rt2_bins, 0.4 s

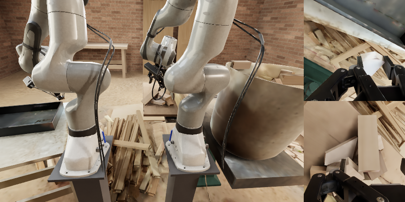R 424 -110 201, 24 20 -95, 72 62 31, 87. L 388 514 145, 17 -20 -96, 76 65 0, 37. Camera -534 -7 599, 88 -8 -46, -7 -100 4

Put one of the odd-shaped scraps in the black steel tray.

0 128 128 128 128 128 128 1 120 159 110 128 128 128 255
